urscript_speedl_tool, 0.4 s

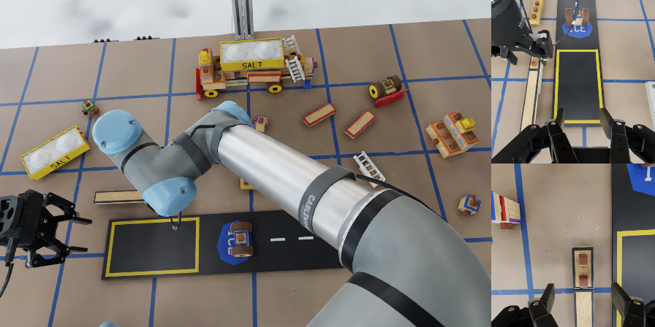R -240 750 256, -1 100 0, 1 0 -100, 76. L -376 645 122, 48 88 1, 4 0 -100, 54. Camera 807, -5 92 40, 100 6 0

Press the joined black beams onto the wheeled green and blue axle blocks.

speedl(in_tool([0.001, -0.001, 0.003, 0.00, -0.01, 0.00]), a=5) # right
rq_move(36) # right
speedl(in_tool([0.000, 0.000, 0.000, 0.00, 0.00, 0.00]), a=5) # left
rq_move(98) # left
